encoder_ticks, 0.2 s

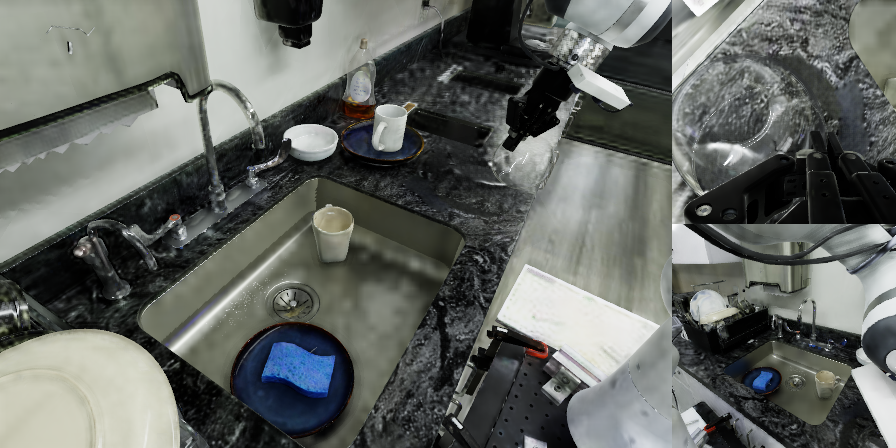R joints -41 3 -14 -128 25 121 -32, 345 -362 286, 24 29 -93, 59 71 38, 6. Camera 202 449 673, 44 -62 -65, -79 -61 5
1576,2078,1889,593,2333,3422,1689,6

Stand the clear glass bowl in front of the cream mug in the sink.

1576,2075,1888,593,2330,3419,1692,0
